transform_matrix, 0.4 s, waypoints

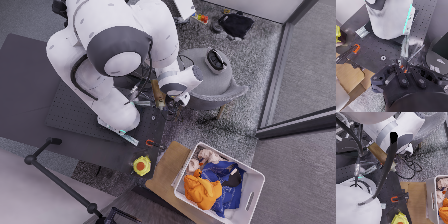R 122 122 159, -51 -26 -82, -47 89 0, 23. Camera 266 -134 1094, -7 24 -97, 96 26 0
matrix: -0.726 -0.466 -0.506 0.122 -0.383 0.885 -0.264 0.122 0.571 0.002 -0.821 0.159; gripper: 0.023

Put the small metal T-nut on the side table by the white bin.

matrix: -0.720 -0.484 -0.498 0.117 -0.395 0.875 -0.279 0.118 0.571 -0.005 -0.821 0.134
